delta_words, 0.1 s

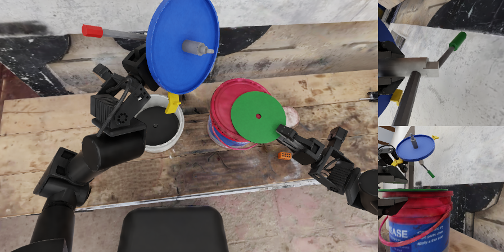R 312 660 217, -79 0 62, -1 100 0, 25. L -17 447 363, 58 -4 81, -40 -88 24, 30. Camera 865, 5 94 33, 100 -5 0

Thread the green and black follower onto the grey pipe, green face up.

R right 0 close 25 L right 0 tipaway 0 close 30
